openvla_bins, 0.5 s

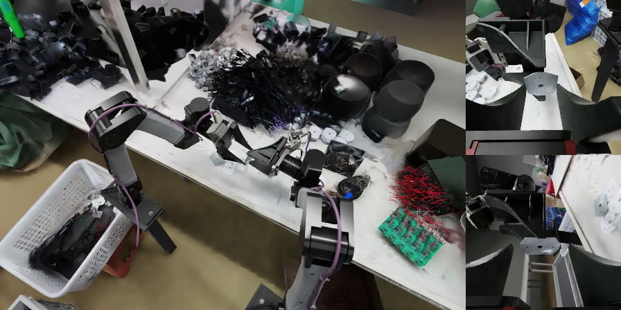R 64 8 861, -82 -48 31, 15 35 93, 87. L 43 1 859, 81 50 -31, -57 79 -21, 47. Camera 908, 0 -53 -85

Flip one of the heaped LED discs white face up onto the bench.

128 128 128 127 127 126 149 128 128 128 128 127 128 105
